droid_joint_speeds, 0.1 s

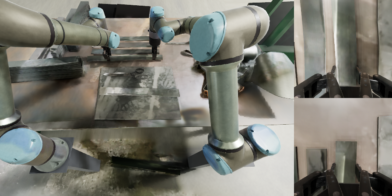R joints 108 -47 78 -122 -90 -69, 645 -81 24, 0 0 -100, -100 3 0, 47. L joints 61 -54 91 -128 -90 -116, 643 237 19, 0 0 -100, -100 4 0, 47. Camera -117 -1 747, 50 -3 -87, -3 -100 1

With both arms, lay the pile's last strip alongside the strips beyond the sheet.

[0.00, 0.00, 0.00, 0.00, 0.00, 0.00, 0.92, 0.00, 0.00, 0.00, 0.00, 0.00, 0.00, 0.92]
